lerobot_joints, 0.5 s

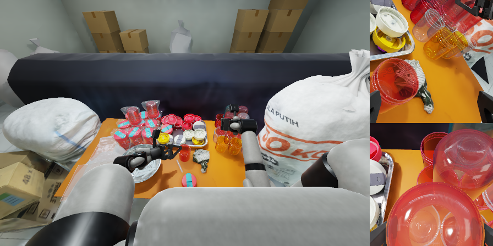R joints 8 0 1 -116 -4 60 -3, 599 -193 187, 74 1 -67, -1 -100 -2, 69. L joints 31 29 13 -132 39 50 -41, 432 117 183, 51 -80 -32, -50 -58 64, 90. Torso joints 292. Base. Camera 63 60 721, 72 1 -70, 0 -100 -1
{"right_j1.pos": 8.1, "right_j2.pos": -0.3, "right_j3.pos": 0.6, "right_j4.pos": -116.1, "right_j5.pos": -3.5, "right_j6.pos": 60.4, "right_j7.pos": -3.5, "right_grip.pos": 77, "left_j1.pos": 30.9, "left_j2.pos": 29.0, "left_j3.pos": 13.2, "left_j4.pos": -132.0, "left_j5.pos": 39.3, "left_j6.pos": 49.7, "left_j7.pos": -41.5, "left_grip.pos": 100, "t1.pos": 292.0, "forward.pos": 0.0, "left.pos": 0.0, "turn_left.pos": 0.0}

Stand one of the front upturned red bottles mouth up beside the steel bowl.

{"right_j1.pos": 17.0, "right_j2.pos": 0.6, "right_j3.pos": 13.5, "right_j4.pos": -127.2, "right_j5.pos": 12.7, "right_j6.pos": 56.8, "right_j7.pos": -22.8, "right_grip.pos": 60, "left_j1.pos": 27.0, "left_j2.pos": 20.4, "left_j3.pos": 1.6, "left_j4.pos": -122.4, "left_j5.pos": 41.7, "left_j6.pos": 43.2, "left_j7.pos": -45.2, "left_grip.pos": 99, "t1.pos": 292.0, "forward.pos": 0.0, "left.pos": 0.0, "turn_left.pos": 0.1}
